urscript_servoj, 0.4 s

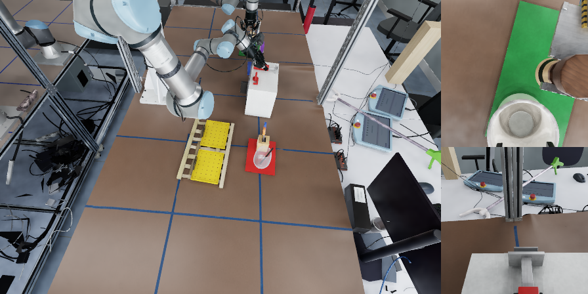R joints 27 -35 85 -88 61 76, 609 9 215, 74 -9 -67, -12 -99 0, 21. L joints -60 -100 -102 -97 -128 220, 516 491 143, 0 0 -100, 99 15 0, 48. Camera 422 -1125 1014, -3 57 -82, 100 8 1
servoj([0.4642, -0.6120, 1.4813, -1.5279, 1.0609, 1.3292]) # right
rq_move(194) # right
servoj([-1.0431, -1.7495, -1.7843, -1.6851, -2.2311, 3.8474]) # left
rq_move(116) # left

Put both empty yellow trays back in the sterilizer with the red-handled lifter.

servoj([0.4649, -0.6130, 1.5537, -1.5995, 1.0615, 1.3288]) # right
rq_move(254) # right
servoj([-1.0337, -1.6977, -1.8616, -1.7140, -2.2052, 3.6038]) # left
rq_move(145) # left
